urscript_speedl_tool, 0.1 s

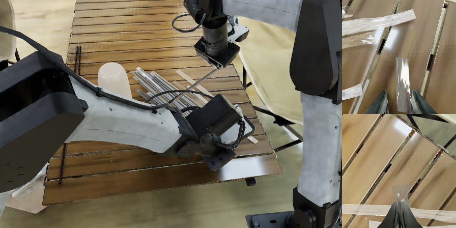R 158 463 533, 27 92 28, 72 0 -70, 4. L 161 537 298, 57 77 29, 47 0 -88, 25. Camera 551, 4 80 60, 100 -5 0

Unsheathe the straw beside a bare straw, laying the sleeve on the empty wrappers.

speedl(in_tool([0.000, 0.000, 0.000, 0.00, 0.00, 0.00]), a=5) # right
rq_move(255) # right
speedl(in_tool([-0.061, -0.066, -0.166, 0.05, -0.28, -0.12]), a=5) # left
rq_move(188) # left
